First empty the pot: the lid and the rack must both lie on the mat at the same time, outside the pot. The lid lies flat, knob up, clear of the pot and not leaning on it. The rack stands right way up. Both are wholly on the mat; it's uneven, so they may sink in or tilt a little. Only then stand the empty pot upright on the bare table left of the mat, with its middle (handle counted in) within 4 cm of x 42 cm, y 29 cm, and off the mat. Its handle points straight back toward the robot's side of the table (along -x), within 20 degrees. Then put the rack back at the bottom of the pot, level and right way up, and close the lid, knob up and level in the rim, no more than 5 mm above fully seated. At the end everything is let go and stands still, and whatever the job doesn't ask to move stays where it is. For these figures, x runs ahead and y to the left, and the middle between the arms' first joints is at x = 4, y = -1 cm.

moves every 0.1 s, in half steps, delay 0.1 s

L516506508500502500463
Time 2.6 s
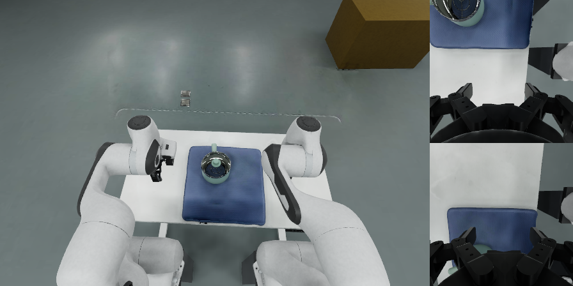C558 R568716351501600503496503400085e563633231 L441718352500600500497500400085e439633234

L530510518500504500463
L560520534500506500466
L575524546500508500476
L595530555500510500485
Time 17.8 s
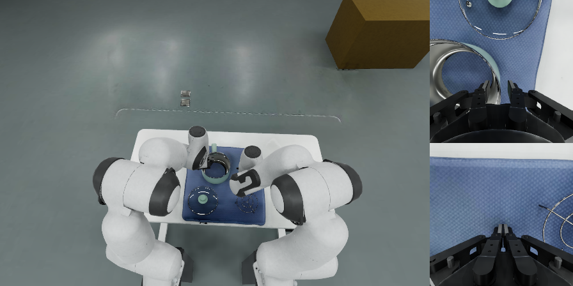C558 R536784365500600500497500400001e560632299 L481773382500600499400500494021e450632301

R500506500 L500500500500500500479
R500506500 L498500499500500500488
R500504500 L496502499500500500491
R500504500 L498502499500500500491
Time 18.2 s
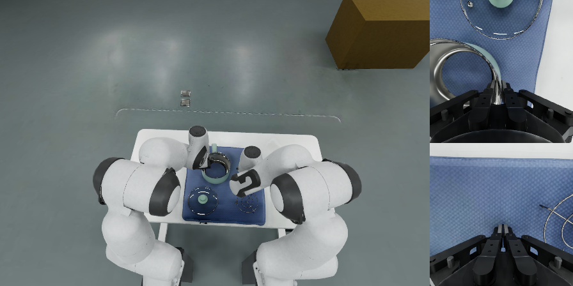C558 R536785365500600500497500400001e560632299 L481773382501600499400501493008e450632300

R500504500 L498502499500500500491
R500504500
R500504500
R500504500
R500504500
R500508500 L498490499
R500510500 L498478499
R500510500 L498462499
R500510500 L498454499
R501510498 L499450502
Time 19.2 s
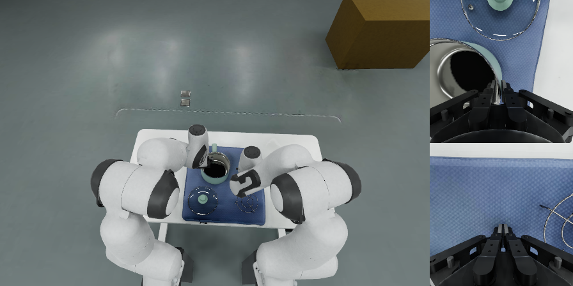C558 R536785365500600501497501400001e560632300 L480768381500600499400500493008e449631298

R501510498 L503452503
R501510498 L503464503
R501510498 L505470504
R501510498 L505484504
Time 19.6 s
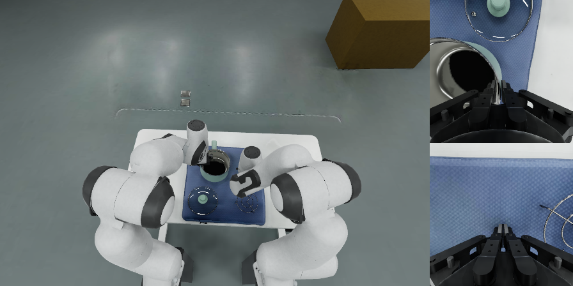C558 R536785365500600501497501400001e560632300 L480761381500600499400500493008e448629293

R501510498 L505490504
R501510498 L505492504
R501510498 L505492504
R501510498 L504494501
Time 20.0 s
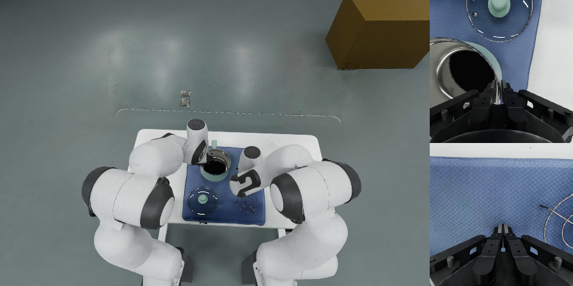C558 R536785365500600501497501400001e560632300 L480761382500600499400500493008e448629293

R501510498
R501510498
R501510498
R501492498 L496498500502488501491
R501474498 L490496498502478501491
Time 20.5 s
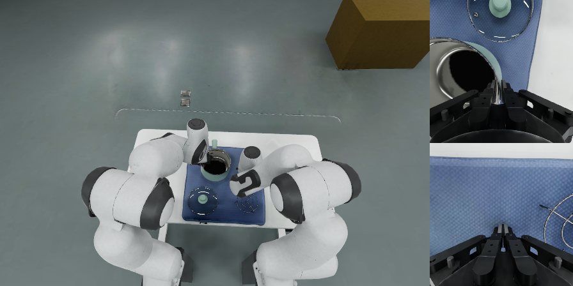C558 R536784365500600501497501400001e560631297 L480760382501600499401500490008e448628292

R501438496 L482496495502460501491
R500408494 L475496493501444503491
R504416450498500499540 L473496492501436503491
R507442409498500499540 L471494491501432503491
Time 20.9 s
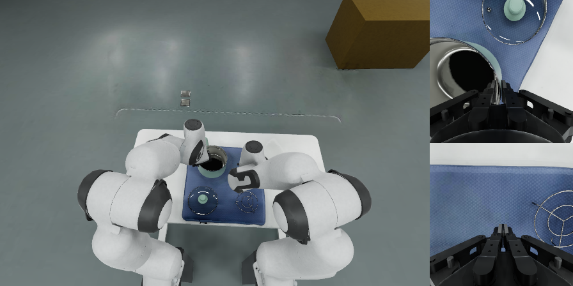C558 R537769363500600500497500400005e559627282 L476760380500600499412500453008e446628290

R510480388500500500540 L469496490501428503491
R507492398502500501540 L468496490501428503491
R502500426499500502540 L469498490503430503491
R503500448499500502533 L471498491504430501491
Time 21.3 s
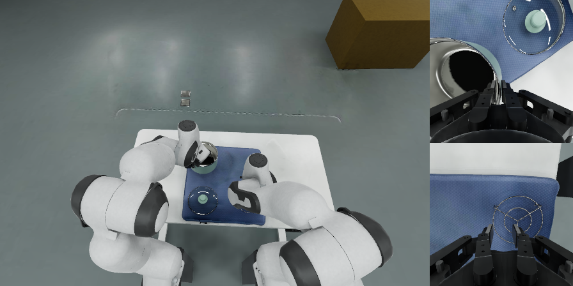C558 R539767342501600500497500400041e559626261 L470759378500600499450499413008e445627287

R501496470499500502523 L469498492504430501491
R500498478499500502514 L469500492504428501491
R498498489501500503505 L469500490503428503491
R500500496 L471502491503430503491
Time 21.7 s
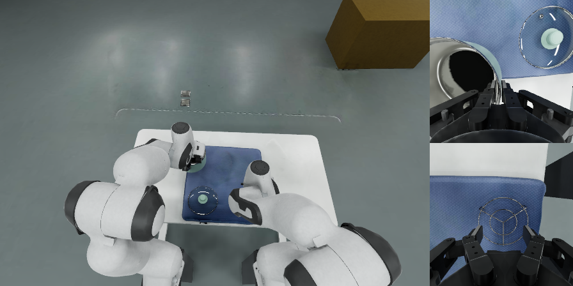C558 R539767338501600500497500400064e560626254 L463759376499600501503501400008e443626284

L469502490504430501491
L469502492504430501491
L469502490504430501491
L469502490503428503491
